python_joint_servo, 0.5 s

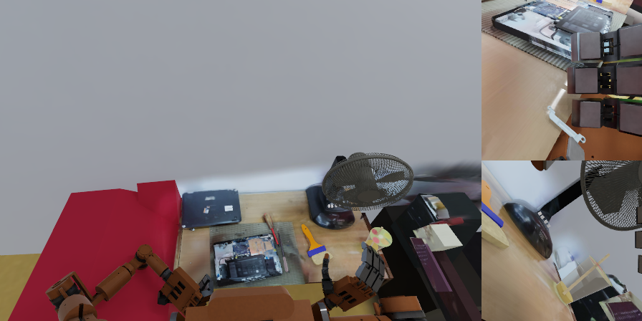R joints 99 -83 -139 -57 -113 129 151, 322 -430 129, 93 0 -36, 2 100 5, 114, tips -129 -30 147, -226 -162 112, -204 -195 108, -177 -221 95. L joints -120 -51 -32 75 -126 -97 -26, 259 222 0, 57 -18 -80, -2 -98 20, 18, tips -135 66 122, -116 89 119, -89 111 117, -67 136 106. Camera -61 17 1226, 67 -3 -74, -6 -100 -1
right.servo_j([1.728, -1.443, -2.429, -1.002, -1.977, 2.253, 2.633])
right.gripper.move(0.114)
right.move_thumb(-0.129, -0.030, 0.147)
right.move_index(-0.226, -0.162, 0.112)
right.move_middle(-0.204, -0.195, 0.108)
right.move_ring(-0.177, -0.221, 0.095)
left.servo_j([-2.094, -0.886, -0.557, 1.314, -2.200, -1.684, -0.448])
left.gripper.move(0.018)
left.move_thumb(-0.135, 0.066, 0.122)
left.move_index(-0.116, 0.089, 0.119)
left.move_middle(-0.089, 0.111, 0.117)
left.move_ring(-0.067, 0.136, 0.106)

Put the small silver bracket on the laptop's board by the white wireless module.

right.servo_j([1.726, -1.439, -2.428, -1.004, -1.974, 2.251, 2.637])
right.move_index(-0.225, -0.162, 0.112)
left.servo_j([-2.093, -0.886, -0.557, 1.314, -2.200, -1.683, -0.448])
left.gripper.move(0.010)
left.move_thumb(-0.135, 0.067, 0.121)
left.move_index(-0.117, 0.089, 0.117)
left.move_middle(-0.083, 0.105, 0.113)
left.move_ring(-0.061, 0.129, 0.102)
